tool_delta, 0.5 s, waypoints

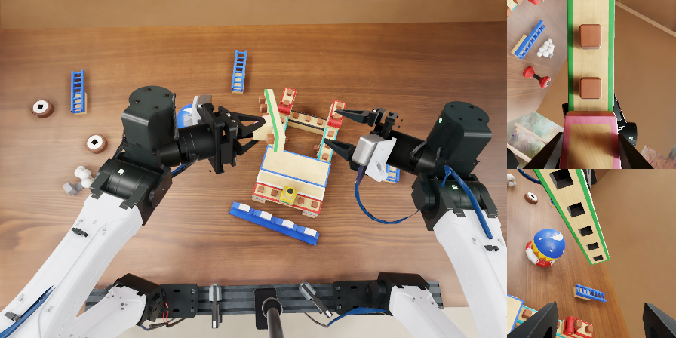R 146 509 241, -86 21 47, 21 -70 69, 56. L 11 494 229, 90 26 34, 6 -86 50, 31. Camera 780, 0 95 30, 100 0 0

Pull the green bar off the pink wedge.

R530477516509524478499 L501485505502498490469
